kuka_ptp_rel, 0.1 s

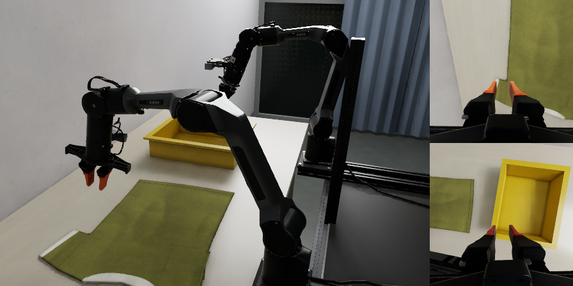R joints 6 85 -71 3 63 5, 316 -205 224, 35 13 -93, 22 -97 -5, 29. L joints -6 124 -108 -2 68 79, 480 252 129, 21 -3 -98, -97 -11 -21, 27. Camera -83 925 596, 32 -86 -40, -94 -35 1

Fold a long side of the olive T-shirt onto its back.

R: PTP_REL {A1 -1.42, A2 -0.83, A3 0.63, A4 0.02, A5 0.28, A6 -0.84}
L: GRIP(27.9)
